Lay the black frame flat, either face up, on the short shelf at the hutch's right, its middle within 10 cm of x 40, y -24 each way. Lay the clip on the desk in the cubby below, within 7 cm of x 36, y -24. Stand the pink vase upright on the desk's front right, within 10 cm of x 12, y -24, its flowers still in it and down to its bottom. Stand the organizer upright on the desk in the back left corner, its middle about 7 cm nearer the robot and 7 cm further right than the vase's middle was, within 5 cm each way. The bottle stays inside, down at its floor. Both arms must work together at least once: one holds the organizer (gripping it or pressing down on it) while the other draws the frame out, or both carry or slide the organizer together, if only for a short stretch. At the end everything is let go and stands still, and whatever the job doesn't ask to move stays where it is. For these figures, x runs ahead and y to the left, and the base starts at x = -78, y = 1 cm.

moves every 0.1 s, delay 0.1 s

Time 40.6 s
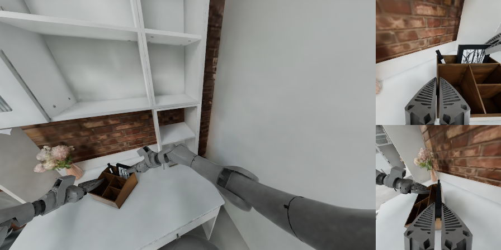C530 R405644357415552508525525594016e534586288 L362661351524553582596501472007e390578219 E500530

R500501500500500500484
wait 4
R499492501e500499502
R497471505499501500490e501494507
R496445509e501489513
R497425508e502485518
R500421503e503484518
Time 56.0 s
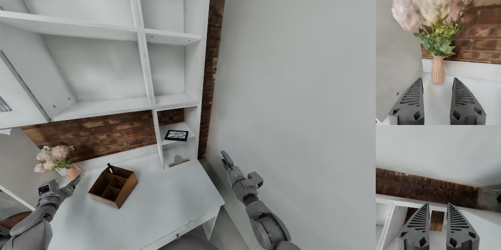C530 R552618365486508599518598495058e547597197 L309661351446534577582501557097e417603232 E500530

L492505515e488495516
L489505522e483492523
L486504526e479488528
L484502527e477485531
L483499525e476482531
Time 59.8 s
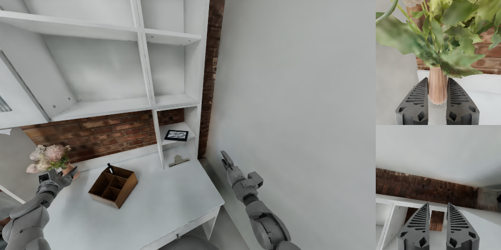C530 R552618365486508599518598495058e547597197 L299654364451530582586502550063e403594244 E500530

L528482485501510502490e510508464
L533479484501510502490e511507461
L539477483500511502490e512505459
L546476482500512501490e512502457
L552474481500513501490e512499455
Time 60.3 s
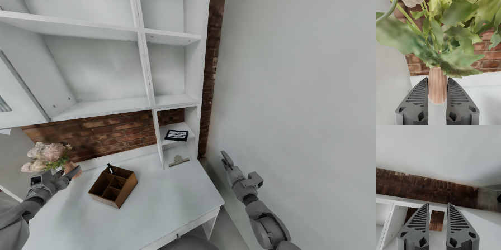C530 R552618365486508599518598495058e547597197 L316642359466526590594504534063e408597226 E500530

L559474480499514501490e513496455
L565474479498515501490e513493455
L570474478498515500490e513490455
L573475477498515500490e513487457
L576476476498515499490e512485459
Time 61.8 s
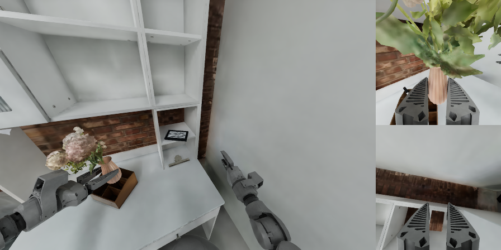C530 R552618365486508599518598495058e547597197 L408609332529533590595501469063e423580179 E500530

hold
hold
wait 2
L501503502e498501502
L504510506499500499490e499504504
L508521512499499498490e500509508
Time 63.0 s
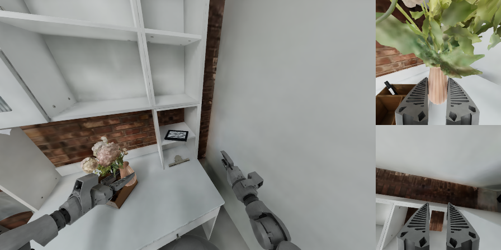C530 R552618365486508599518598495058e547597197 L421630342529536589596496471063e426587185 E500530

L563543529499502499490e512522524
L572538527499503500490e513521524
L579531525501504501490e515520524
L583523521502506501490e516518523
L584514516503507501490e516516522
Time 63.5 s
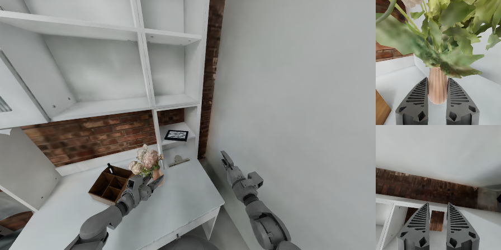C530 R552618365486508599518598495058e547597197 L458651354534538586594495466063e432597196 E500530

L580506513504506502490e515513520
L573501508504506502490e513510517
L560497505504505502490e511508514
L545495504503504501490e509506511
L527495502502503501490e505504507
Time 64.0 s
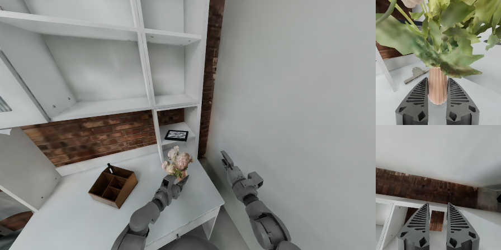C530 R552618365486508599518598495058e547597197 L497654358542534584589500455063e438603205 E500530

L510497502e502502503
L502498502
L501499502
L501499501
hold
L501498501
L501498501
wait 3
L501508501e500501502
L501523501e499502507
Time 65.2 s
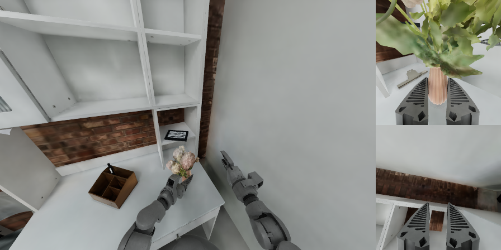C530 R552618365486508599518598495058e547597197 L499654359543534584589501454063e439603206 E500530

L500529499e499503508
L499517499e499501504
L498504501
L497501501
L497501501
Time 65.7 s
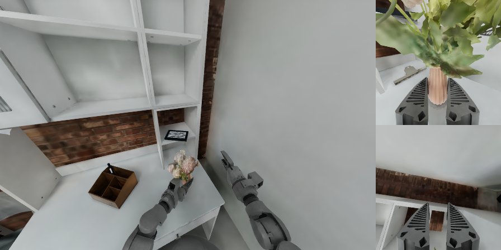C530 R552618365486508599518598495058e547597197 L500661359543534584589501454063e439604208 E500530

L497501500
L497501500
L498501500
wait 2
L500501500500500500540
L500501500500500500540
L500501500500500500540
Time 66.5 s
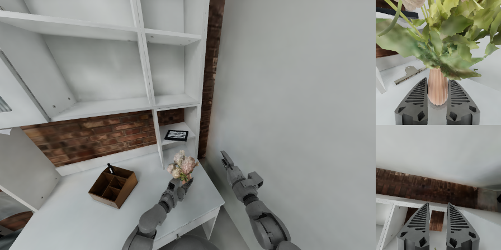C530 R552618365486508599518598495058e547597197 L499661359543534584589501454080e439604208 E500530

L500501500500500500518
L500500500500500500508
hold
hold
hold
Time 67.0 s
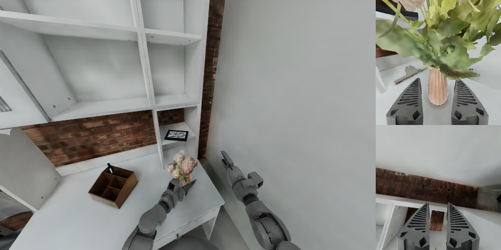C530 R552618365486508599518598495058e547597197 L500661359543534584589501454109e438604209 E500530

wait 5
L499502499500501500500e497500501
L498506497499505500500e489500504
L496510493498510500500e479499509
L491512490498514500500e469498513
L483511488498517501500e461495518
L474506488498518502500e455491522
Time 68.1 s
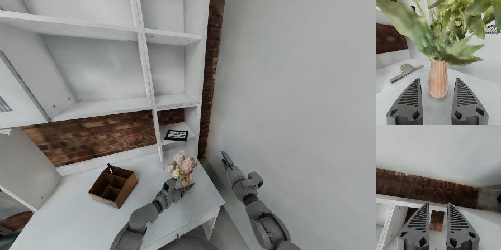C530 R552618365486508599518598495058e547597197 L496665355558536573579498439109e427603214 E500530

L466499489498519502500e452487525
L459490490498520502500e451482528
L453480492499519503500e452478528
L451471493500518503500e455474527
L452466493501516503500e460472525
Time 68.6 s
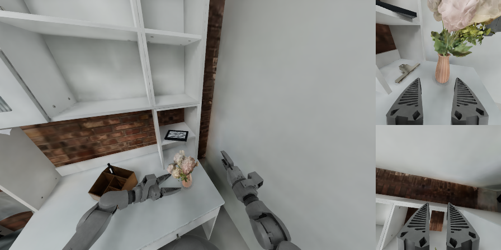C530 R552618365486508599518598495058e547597197 L476658349578539550555497416109e405594225 E500530

L455463494501514503500e467473521
L463465494501512503500e474476518
L472471496501509502500e481480514
L483482497501505501500e489487508
L492493499e495495503
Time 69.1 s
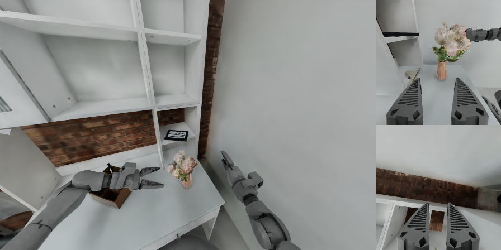C530 R552618365486508599518598495058e547597197 L460642346584540536539500408109e393584232 E500530

hold
hold
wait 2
L494500502500499500500e500499499
L476498510499493501500e499499494
L450495519498485502500e499497485
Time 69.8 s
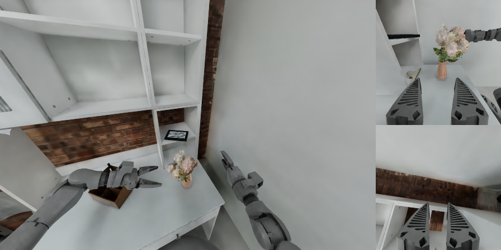C530 R552618365486508599518598495058e547597197 L455640348583541539542501409109e392583230 E500530

L427496521496478502500e499496477
L407496517495474502500e500495472
L392496509495471502500e501494468
L382495497495469502500e502492465
L382495484494469502500e503491465
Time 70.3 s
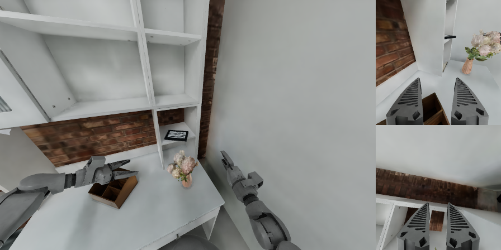C530 R552618365486508599518598495058e547597197 L410635357559545567575500434109e391580220 E500530

L390494474494471502500e504491467
L406494469495476502500e504491472
L428495470496481501500e504493478
L457499478497488501500e503495486
L485503489498495500500e501498494
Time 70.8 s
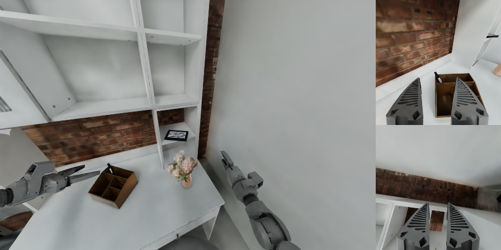C530 R552618365486508599518598495058e547597197 L362629345524551582596501471109e393576207 E500530

L498504496
L500503499
L500502499
L500502499
L500502499
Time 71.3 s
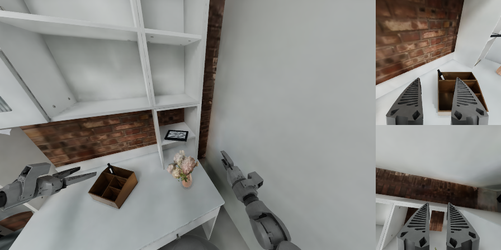C530 R552618365486508599518598495058e547597197 L360629343522552582596501474109e393576206 E500530

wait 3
L498510502e499502505
L495532509e501509514
L496556516501499500500e503518525
L501568520e505521531
L509565518501500500500e506520530
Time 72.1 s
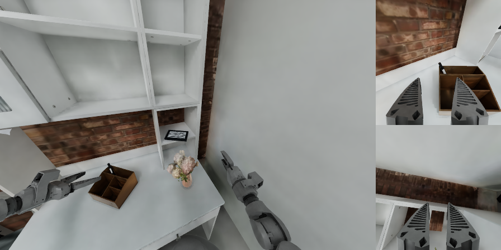C530 R552618365486508599518598495058e547597197 L359647347522553582597500475109e394580211 E500530

L509542513500501501500e504513523
L504515508e502506511
L500501504
hold
hold
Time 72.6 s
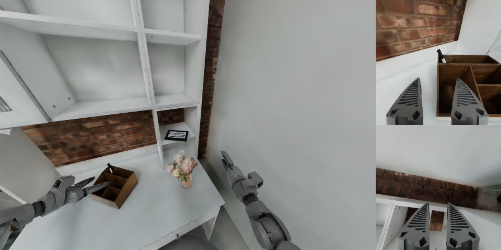C530 R552618365486508599518598495058e547597197 L362661350522553582597500475109e395585219 E500530

hold
L501500501501501501460
L501500500501501500460
L501500500500500500460
L501500501500500500460
L500501500500500500460
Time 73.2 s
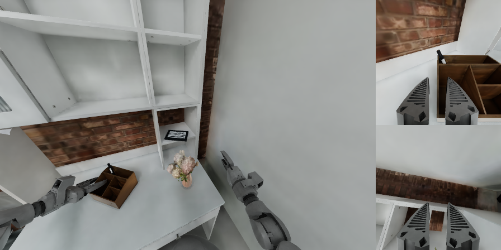C530 R552618365486508599518598495058e547597197 L362661351522552582597501474045e395585219 E500530

L500502499500500500468
L501500500500500500484
L500499500500500500494
L500499500500500500494
L500500500500500500494
L500497500499498495494
L500494500498495489494
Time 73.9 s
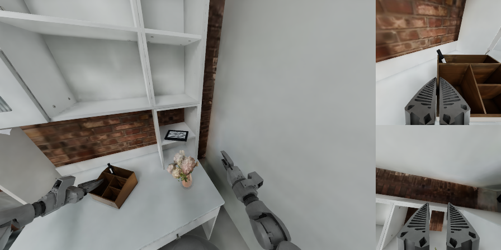C530 R552618365486508599518598495058e547597197 L362661351522553582597499474007e395585219 E500530

L499492500497494486494
L499490502498494486494
L499488503499494487494
L499489502498493487494
L499489502498493486494
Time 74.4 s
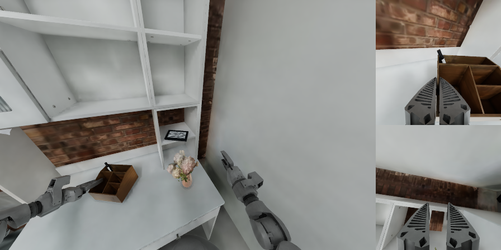C530 R552618365486508599518598495058e547597197 L362659350525551582596477485007e395585220 E500530

L500489502499494486494
L499492502500497492494e495495502
L499494502e495495500
L499497501
L500497501
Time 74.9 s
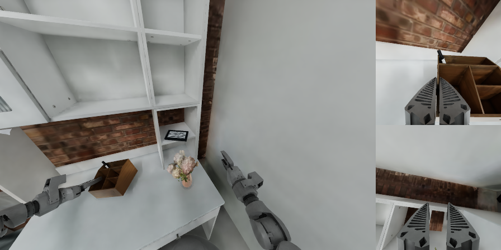C530 R552618365486508599518598495058e547597197 L362656350527549583593463492007e394584221 E500530

L500497502
L500497502
L501497501
L501497501
hold
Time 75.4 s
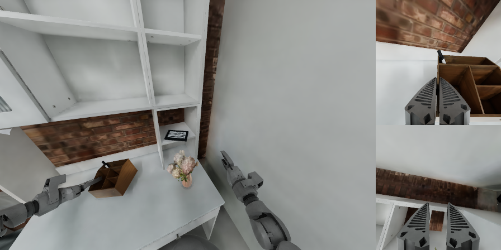C530 R552618365486508599518598495058e547597197 L362656350527549583593463492007e394583221 E500530

hold
hold
L481497503500494501494e502502502
L434492507501481503494e505508507
L388491502501467503494e509514514
L374497488501461500494e512517520
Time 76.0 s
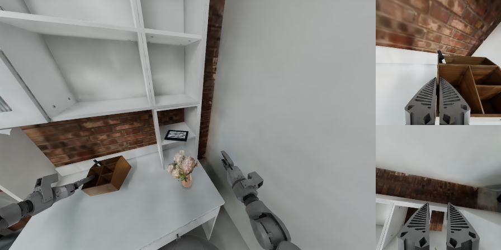C530 R552618365486508599518598495058e547597197 L343653351510549587594467508007e395585222 E500530

L398507476500464497494e513517520
L440511479500476495494e510512515
L480508491500490496494e505506508
L497504499
hold
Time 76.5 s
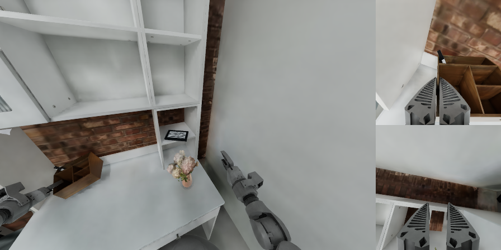C530 R552618365486508599518598495058e547597197 L307655343474549583581464546007e399591228 E500530

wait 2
L498504499498500503494
L496505499496500506494
L497505501496500508494
L497503501497500507494
L498504501497501506494
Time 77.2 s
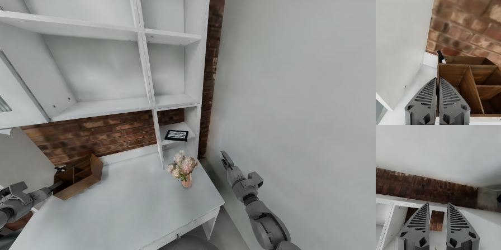C530 R552618365486508599518598495058e547597197 L306657343470550581583472548007e400592228 E500530

L497503501497501506494
L497503501497500506494
L498502501497500505494
L499502501498500505494
L498502500498500504494
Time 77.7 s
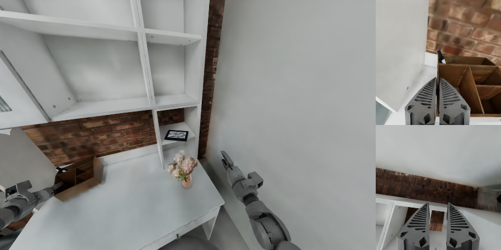C530 R552618365486508599518598495058e547597197 L304658343466552579585481549007e401593228 E500530

L499502500498501503494
L498501501499501504494
L497500501499500504494
L498503500498500504494
L499502501498500504494
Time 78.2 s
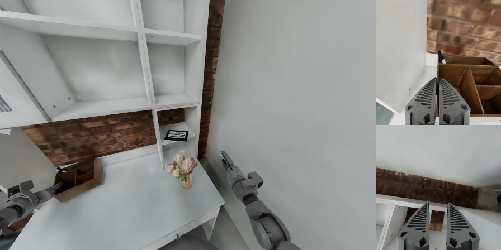C530 R552618365486508599518598495058e547597197 L303660343463552577586486549007e402593228 E500530

L498501501498500504494
L498501501498501504494
L498501501498501504494
L498502500498500504494
L498501500498500504494
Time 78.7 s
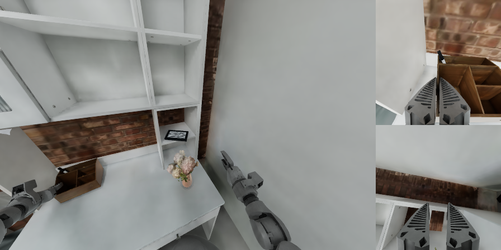C530 R552618365486508599518598495058e547597197 L303661343461552576586493550007e403594228 E500530

hold
hold
hold
hold
L500501500499500501532
L500501500500500500532
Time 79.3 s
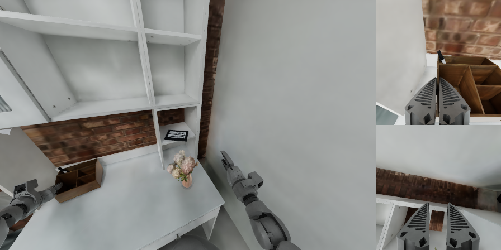C530 R552618365486508599518598495058e547597197 L302660343460552575587496550010e403594228 E500530

L500501500500500500524
L500502499500500500505
hold
hold
hold
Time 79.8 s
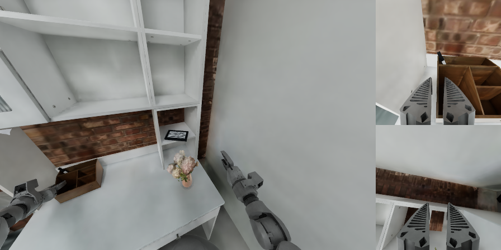C530 R552618365486508599518598495058e547597197 L302660343459552575587496550037e404594227 E500530

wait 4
L500495498e500500498
L501482493e502500490
L504467485501499499500e505501481
L509458480e508501475
L514458477e508500474
L516463479e507499477
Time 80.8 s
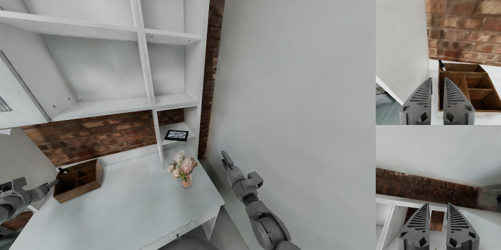C530 R552618365486508599518598495058e547597197 L304646337459551576586495550038e406595221 E500530

L513477485499501499500e504499485
L507492494e501499495
L503499498
hold
hold
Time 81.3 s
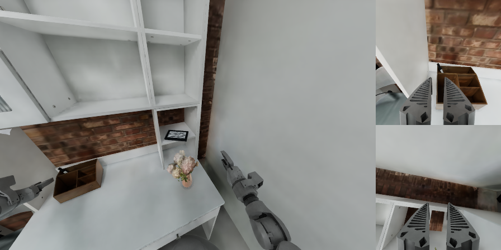C530 R552618365486508599518598495058e547597197 L308638333460551576587495549038e408594215 E500530

hold
hold
hold
hold
hold
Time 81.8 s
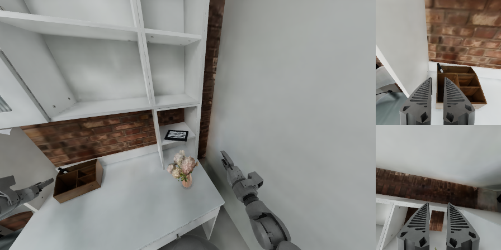C530 R552618365486508599518598495058e547597197 L308638332460551576587495550038e408594215 E500530

hold
hold
hold
hold
hold
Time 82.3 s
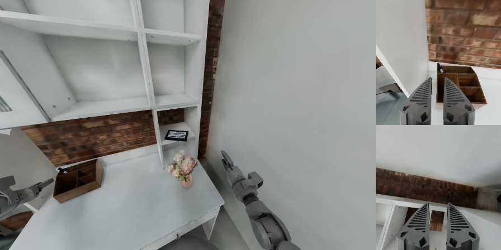C530 R552618365486508599518598495058e547597197 L308638332460552576587495550038e408594215 E500530

hold
hold
hold
hold
hold
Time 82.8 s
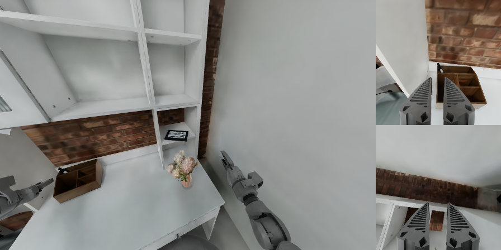C530 R552618365486508599518598495058e547597197 L308638332460552576587495550038e408594215 E500530

done
